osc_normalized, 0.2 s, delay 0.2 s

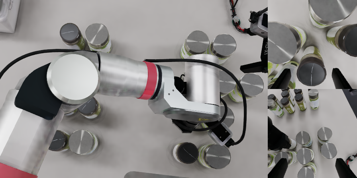R 428 -227 246, -1 64 -77, 98 -14 -13, 87. L 279 -127 116, -8 -11 -99, -77 63 0, 75. Camera 170 14 967, 18 2 -98, 12 -99 0

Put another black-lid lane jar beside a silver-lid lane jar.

[0.000, 0.000, 0.000, 0.000, 0.000, 0.000, -1.00, -0.001, 0.005, -0.068, -0.003, 0.004, 0.001, -0.41]
